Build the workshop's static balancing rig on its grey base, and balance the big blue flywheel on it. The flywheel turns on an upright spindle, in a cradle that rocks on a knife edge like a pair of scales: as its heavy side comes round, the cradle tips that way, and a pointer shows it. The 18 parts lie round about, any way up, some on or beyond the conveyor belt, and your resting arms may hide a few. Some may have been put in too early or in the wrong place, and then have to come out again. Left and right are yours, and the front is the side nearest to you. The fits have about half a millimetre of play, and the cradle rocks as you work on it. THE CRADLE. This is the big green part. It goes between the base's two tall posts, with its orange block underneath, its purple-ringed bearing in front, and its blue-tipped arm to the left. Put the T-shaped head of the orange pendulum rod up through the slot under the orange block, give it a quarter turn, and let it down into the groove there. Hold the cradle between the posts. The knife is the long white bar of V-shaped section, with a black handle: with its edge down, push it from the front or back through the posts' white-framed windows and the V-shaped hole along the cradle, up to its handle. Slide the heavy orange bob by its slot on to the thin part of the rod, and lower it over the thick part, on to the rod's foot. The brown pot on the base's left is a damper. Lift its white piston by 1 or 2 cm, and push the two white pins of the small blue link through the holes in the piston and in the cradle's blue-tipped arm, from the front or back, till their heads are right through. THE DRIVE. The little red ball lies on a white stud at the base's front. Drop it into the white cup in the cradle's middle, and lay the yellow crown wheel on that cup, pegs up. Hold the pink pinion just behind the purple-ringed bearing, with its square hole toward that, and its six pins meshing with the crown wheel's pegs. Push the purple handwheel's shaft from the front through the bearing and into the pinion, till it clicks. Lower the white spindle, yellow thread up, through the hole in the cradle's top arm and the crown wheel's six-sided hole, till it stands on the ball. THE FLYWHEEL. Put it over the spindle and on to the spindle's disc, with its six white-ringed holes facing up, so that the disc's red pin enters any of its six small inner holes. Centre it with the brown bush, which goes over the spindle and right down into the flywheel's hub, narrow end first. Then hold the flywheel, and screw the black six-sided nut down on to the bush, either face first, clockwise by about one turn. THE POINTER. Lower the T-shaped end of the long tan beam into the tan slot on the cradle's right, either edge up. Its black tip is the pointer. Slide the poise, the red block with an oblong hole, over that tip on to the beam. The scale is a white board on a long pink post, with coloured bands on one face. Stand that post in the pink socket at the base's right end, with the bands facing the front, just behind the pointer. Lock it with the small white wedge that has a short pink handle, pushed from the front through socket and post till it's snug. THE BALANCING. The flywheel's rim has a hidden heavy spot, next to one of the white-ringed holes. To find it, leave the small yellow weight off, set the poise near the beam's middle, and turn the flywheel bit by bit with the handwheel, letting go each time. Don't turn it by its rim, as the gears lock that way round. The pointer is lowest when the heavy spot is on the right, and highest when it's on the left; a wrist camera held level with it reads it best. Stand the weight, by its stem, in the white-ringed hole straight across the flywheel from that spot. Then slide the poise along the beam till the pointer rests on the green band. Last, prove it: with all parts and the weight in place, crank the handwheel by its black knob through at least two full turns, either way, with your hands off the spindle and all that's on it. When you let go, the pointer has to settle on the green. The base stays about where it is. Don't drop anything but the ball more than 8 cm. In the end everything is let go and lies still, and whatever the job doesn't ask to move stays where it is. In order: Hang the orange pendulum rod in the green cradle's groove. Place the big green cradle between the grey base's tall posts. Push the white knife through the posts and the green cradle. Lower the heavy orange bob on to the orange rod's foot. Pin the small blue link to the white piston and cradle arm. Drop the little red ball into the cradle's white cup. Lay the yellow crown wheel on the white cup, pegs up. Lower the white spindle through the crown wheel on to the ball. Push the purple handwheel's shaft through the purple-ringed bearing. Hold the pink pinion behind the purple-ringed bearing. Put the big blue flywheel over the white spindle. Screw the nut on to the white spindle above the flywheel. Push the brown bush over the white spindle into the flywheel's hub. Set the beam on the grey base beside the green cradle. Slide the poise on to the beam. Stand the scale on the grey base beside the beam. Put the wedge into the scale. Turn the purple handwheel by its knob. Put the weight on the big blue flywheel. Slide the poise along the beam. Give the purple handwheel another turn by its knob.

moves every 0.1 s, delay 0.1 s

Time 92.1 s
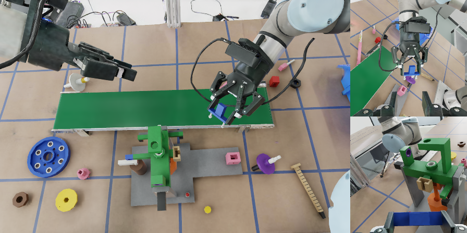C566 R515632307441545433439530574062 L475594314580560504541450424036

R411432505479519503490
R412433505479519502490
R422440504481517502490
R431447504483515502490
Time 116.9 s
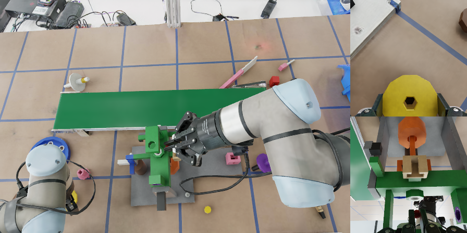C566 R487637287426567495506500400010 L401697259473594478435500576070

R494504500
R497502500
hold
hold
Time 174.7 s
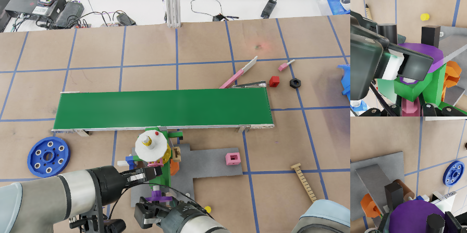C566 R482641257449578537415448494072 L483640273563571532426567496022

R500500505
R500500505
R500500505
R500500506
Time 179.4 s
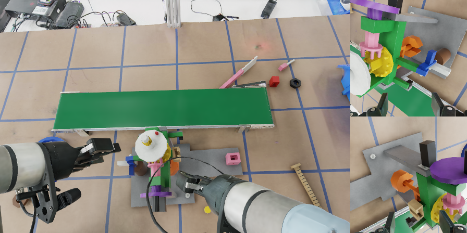C566 R510638275460584536414452516056 L447638287540586531421550465060

R577534570488520496500 L395546522482475517500
R578535571488520496500 L394547515481475516500
R578534572488520496500 L393548508481476516500
R578534572488520496500 L393548502481477515500
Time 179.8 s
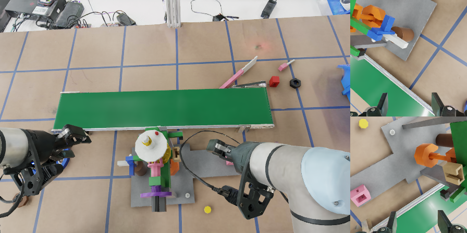C566 R526645290468588534416457533056 L424648291524594525424534445060

R578534572488520496500 L394550499481478514500
R579534572488520496500 L394551497480478514500
R579535572488520495500 L399553501481480512500
R579534573488520495500 L403555505483482511500
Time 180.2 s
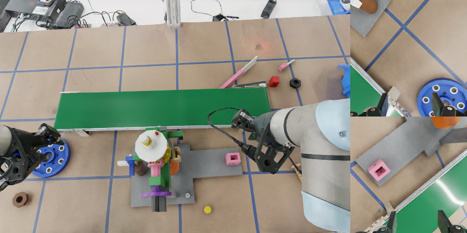C566 R547655310477593529423465553056 L396662291508599511434513426060

R579535572488520495500 L418553513486486509500
R579535573488520495500 L432551519489489507500
R579535572488520495500 L451542520493493505500
R578535573488520495500 L466533519495495503500
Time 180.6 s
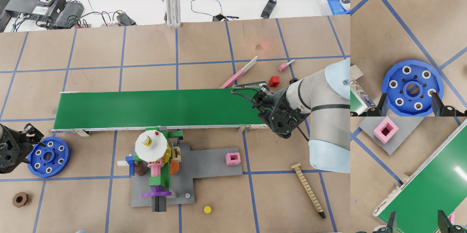C566 R565663328485596522431474568056 L379674295501600501442502419060

R578535572488520496500 L480522514497497502500
R578535572488520496500 L489513509
R578535572488520496500 L494507505
R578535572488520495500 L497503503
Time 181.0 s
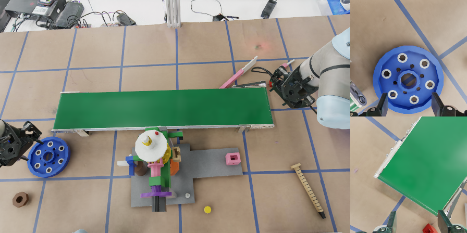C566 R583671346492599514443484580056 L375678297500600499443500418060

R577535570488520495500 L498501501
R575534569488520495500
R567531561489518496500
R559527554491515496500
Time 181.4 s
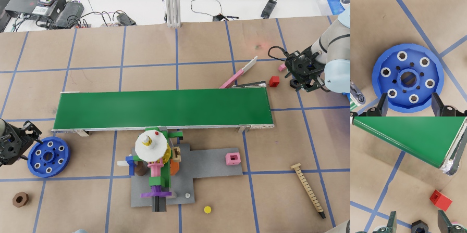C566 R601679363497600506456494590056 L375678298500600499443499418060

R545521541493512497500
R534516531495509498500
R522510519496506499500
R513506511498503499500
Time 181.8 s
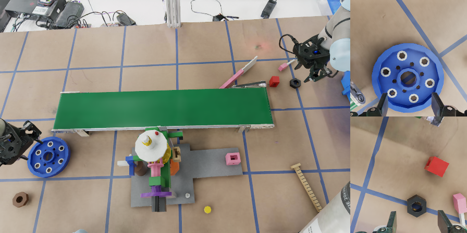C566 R610683371499600501463499593056 L375678298500600499443499418060

R507504505
R503502502
R502501501
hold
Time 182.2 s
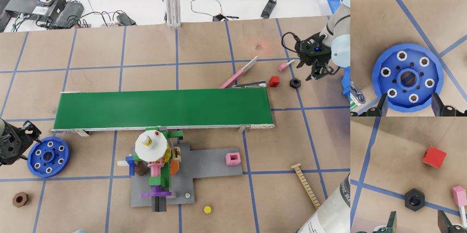C566 R611683372500600500464500593056 L375678298500600499443499418060

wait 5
R499505500 L500506500
R499510500 L500512500
R499521500 L500528501
R499531500 L500541501
R499535500 L500546500
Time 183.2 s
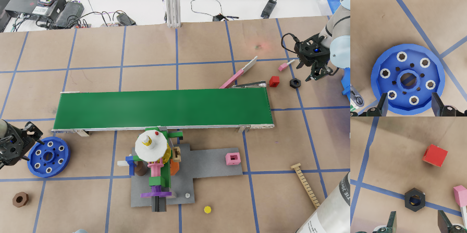C566 R612686372500600500465500594056 L375682298500600499443499418060

R499536500 L501547500
R499535500 L501544500
R499534500 L501541500
R499529500 L501534500
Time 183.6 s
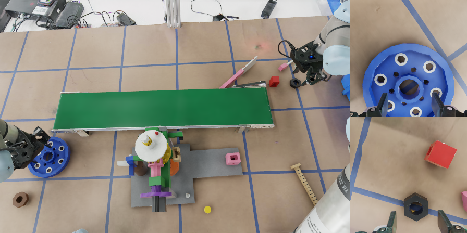C566 R612695372500600500465500594056 L375693298500600499443499418060

R499525500 L501529500
R499517500 L501520500
R499511500 L500513500
R499506500500499500460 L500507500500500500460
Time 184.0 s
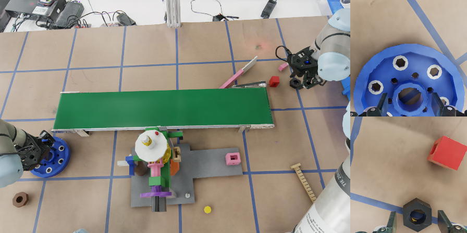C566 R612700372500600500465500594056 L375700298500600499443499418060

R499503500500499500460 L500503500500500500460
R499502500500499500460 L500501500500500500460
hold
R499500500500500500460 L500500500500500500460
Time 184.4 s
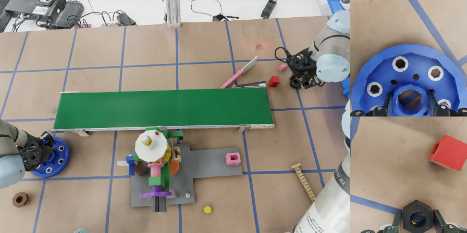C566 R611701372500600500464500593038 L375701298500600499443499418049

R499499500500500500462 L500500500500500500460
R500499500500500500462 L500500500500500500460
R500499500500500500462
hold
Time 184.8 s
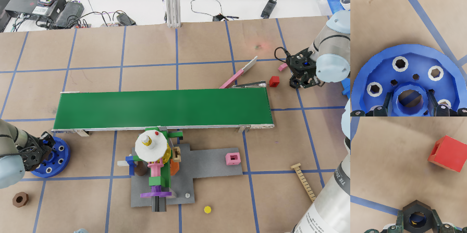C566 R611701372500600500464500593038 L375701298500600499443499418049

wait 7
L500493499
L500487498
L501472496500501500490
L502460494501502500490
L511445492501508500490
L520434489502513499490
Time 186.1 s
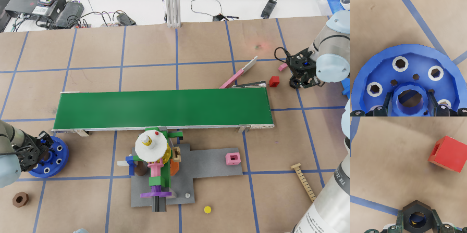C566 R611701372500600500464500593038 L376694296500600499442499418049

L533423486502519499490
L544414483502524499490
L553409481502526499490
L559406479502528499490
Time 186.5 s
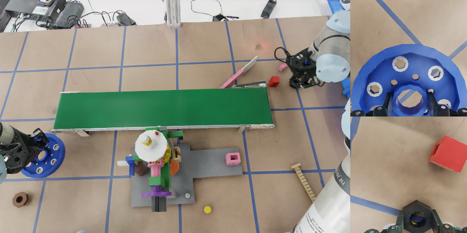C566 R611701372500600500464500593038 L384676293501600500430501429049

L564406477502528498490
L567407476503529498490
L571409476502529498490
L574411477502528498490
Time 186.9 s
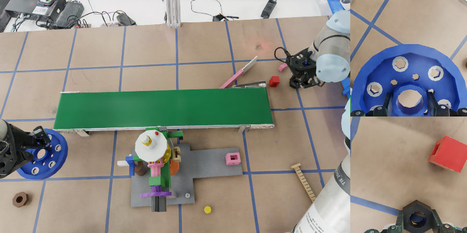C566 R611701372500600500464500593038 L401651288503600502414504450049

L578415478502528498490
L581417480502528498490
L585421482502528498490
L589425485502528498490
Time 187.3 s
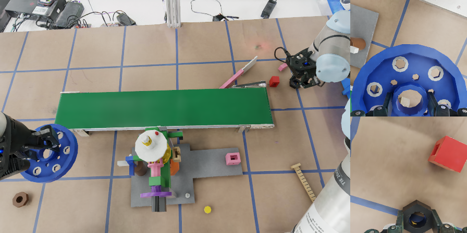C566 R611701372500600500464500593038 L418634284505600502405505468049

L593430488502528498490
L597435492501527498490
L601442497501527498490
L604447501501527498490
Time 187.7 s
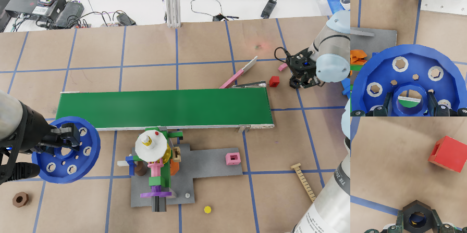C566 R611701372500600500464500593038 L440617282507600502401507491049

L602455505501526498490
L600462508501524498490
L587473509500520498490
L575482510500517498490
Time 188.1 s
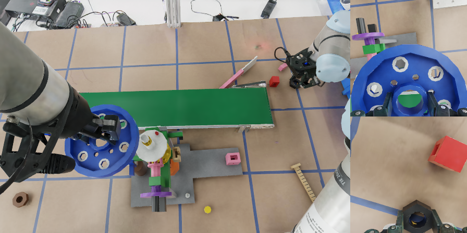C566 R611701372500600500464500593038 L464607284509600501401509512049

L555497507500512499490
L538509505500508499490
L523516503500505499490
L513520502
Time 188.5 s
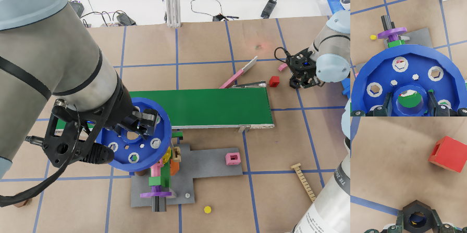C566 R611701372500600500464500593038 L477607286510599500403510522049

L507517500
L503511500
L502506499
L501503499
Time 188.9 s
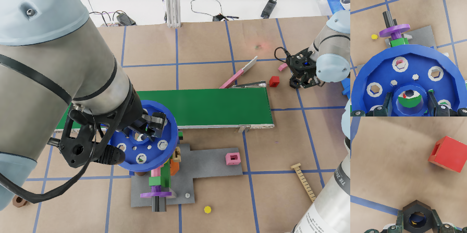C566 R611701372500600500464500593038 L478611286511599500403510523049

hold
hold
hold
hold
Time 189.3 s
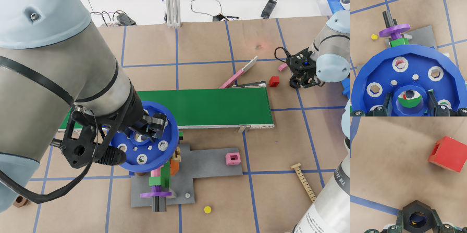C566 R611701372500600500464500593038 L478611286511599500403510523049

hold
L500504500
L501510500
L502522500
L503532500
L504534500
L504533500
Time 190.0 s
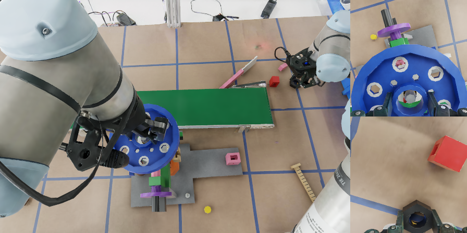C566 R611701372500600500464500593038 L479616286511599500403511523049

L503527500
L502522500
L502518500
L501515500
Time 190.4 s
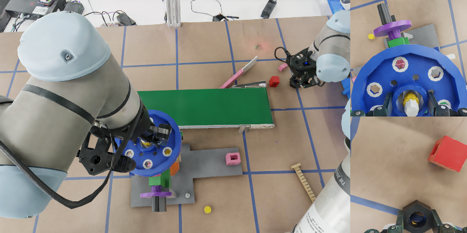C566 R611701372500600500464500593038 L480623286511599500403511523049

L501513500
L501511501
L501508501
L500505501
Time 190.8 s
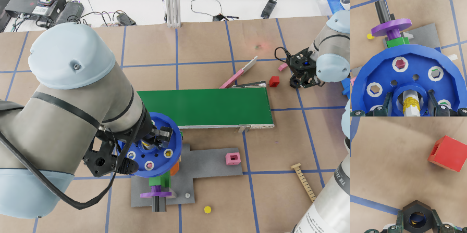C566 R611701372500600500464500593038 L480626286511599500403511523049

L500503500
hold
hold
hold
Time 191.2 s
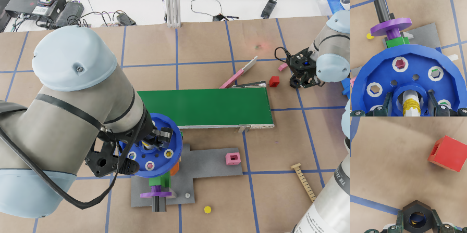C566 R611701372500600500464500593038 L480626286511599500403511523049

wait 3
L500500500501500501514
L500500500501500501512
L500500500501500500512
L500500500500500500512
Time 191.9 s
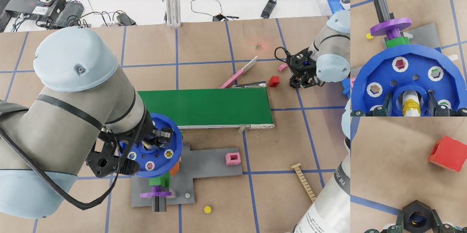C566 R611701372500600500464500593038 L480626286510599500403510523057

L500500500500500500509
hold
hold
hold
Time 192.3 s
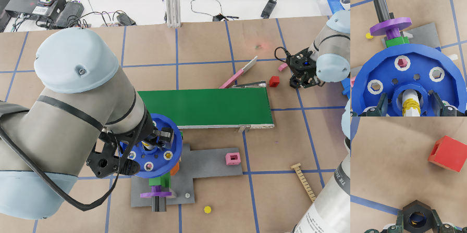C566 R611701372500600500464500593038 L480626286510599500403510523061

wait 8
L499493500
L498486500
L496469500
L494454500
L489449502500498500500
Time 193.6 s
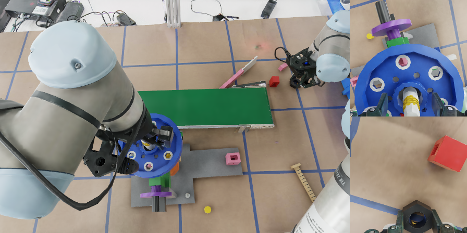C566 R611701372500600500464500593038 L480622286510599500403510523061

L484449503500497500500
L472459507500493500500
L463469510500490501500
L443480515500484501500
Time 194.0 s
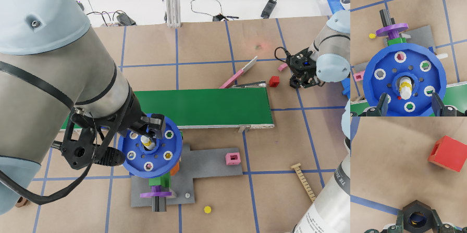C566 R611701372500600500464500593038 L474610288510600500402510518061

L427488519500479502500
L412498522500475502500
L401507523499472502500
L395517521499470502500
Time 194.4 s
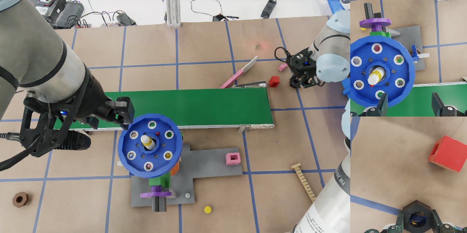C566 R611701372500600500464500593038 L454608293508600502400508499061

L392524519499470502500
L392531514499470502500
L393537510499471502500
L394543504499471502500
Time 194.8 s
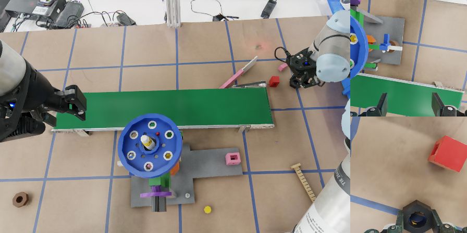C566 R611701372500600500464500593038 L432614297506600503403507477061

L396548498499472502500
L398553491498472502500
L401556486498472502500
L405560478498472502500
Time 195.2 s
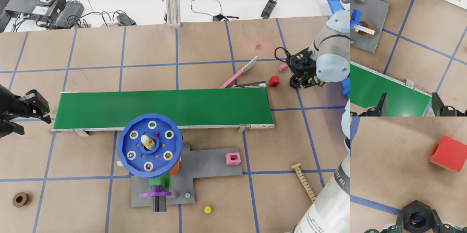C566 R611701372500600500464500593038 L404627296504600503412505452061

L408563472498473502500
L414566464498473501500
L418568458498473501500
L425571451498472501500
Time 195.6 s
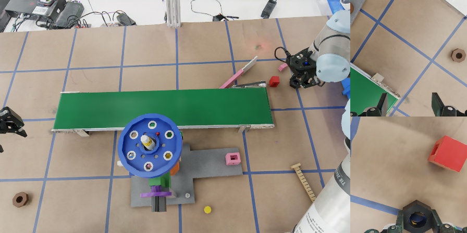C566 R611701372500600500464500593038 L385640289502600502424503436061

L431574445498472501500
L441575440498472501500
L449575436498473501500
L461569439499475501500
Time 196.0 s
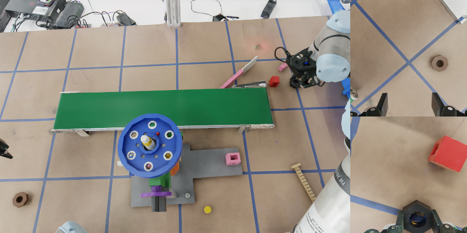C566 R611701372500600500464500593038 L367660274501600501443501418061

L471562444499478501500
L481548455499482500500
L488537466499487500500
L494524477499491500500
